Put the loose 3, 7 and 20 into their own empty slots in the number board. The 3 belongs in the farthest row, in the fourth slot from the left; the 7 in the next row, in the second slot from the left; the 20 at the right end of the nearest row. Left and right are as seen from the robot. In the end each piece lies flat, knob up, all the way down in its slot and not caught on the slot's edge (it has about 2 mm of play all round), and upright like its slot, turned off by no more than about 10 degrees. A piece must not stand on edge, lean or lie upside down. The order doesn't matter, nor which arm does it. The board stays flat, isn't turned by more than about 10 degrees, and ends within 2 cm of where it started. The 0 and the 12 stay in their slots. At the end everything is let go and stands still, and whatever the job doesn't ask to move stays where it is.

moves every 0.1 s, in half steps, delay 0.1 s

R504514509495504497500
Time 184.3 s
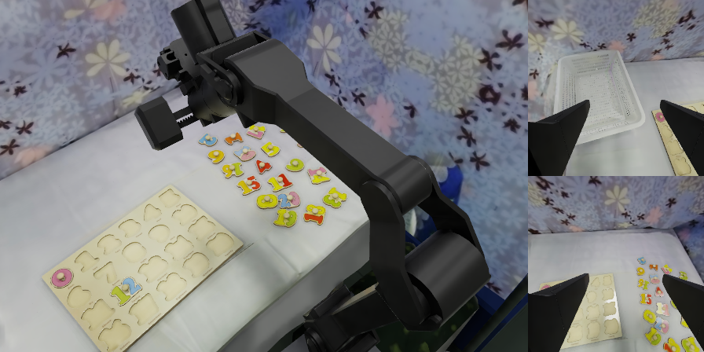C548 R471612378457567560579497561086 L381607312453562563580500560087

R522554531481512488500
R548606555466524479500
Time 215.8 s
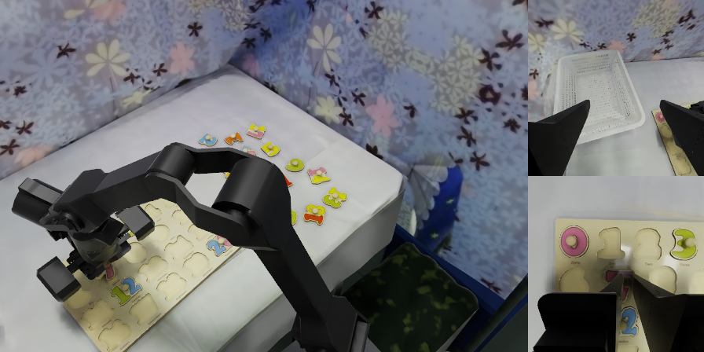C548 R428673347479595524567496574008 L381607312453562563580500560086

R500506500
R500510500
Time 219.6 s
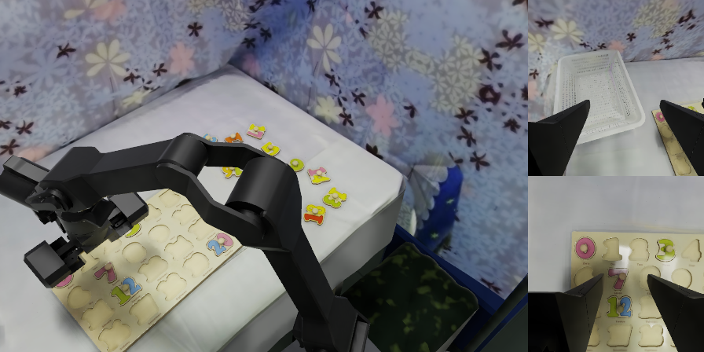C548 R428662347479595524567496574050 L381607312453562563580500560086

hold
hold
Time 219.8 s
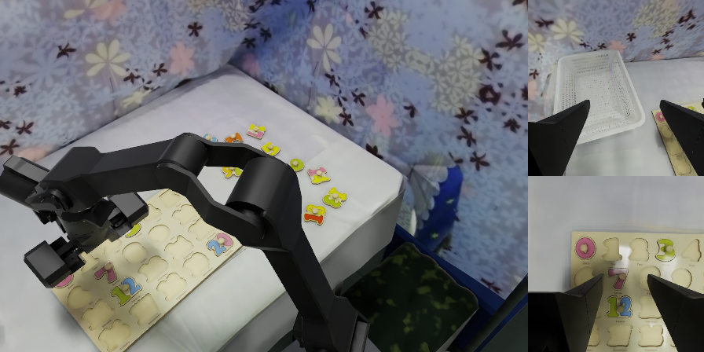C548 R428662347479595524567496574050 L381607312453562563580500560086

hold
hold
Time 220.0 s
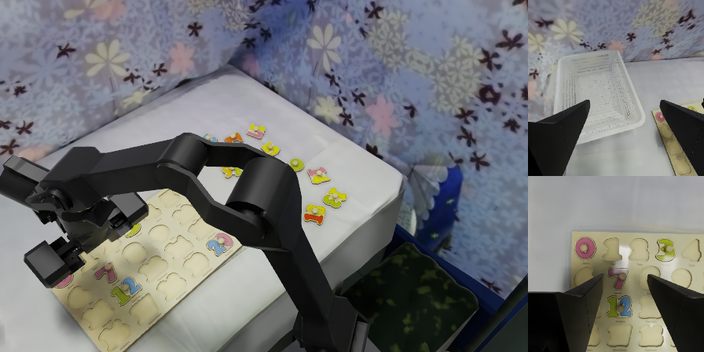C548 R428662347479595524567496574050 L381607312453562563580500560086

hold
hold
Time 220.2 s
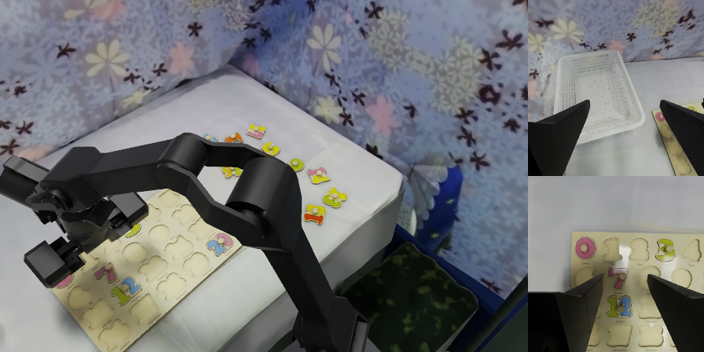C548 R428662347479595524567496574050 L381607312453562563580500560086

done
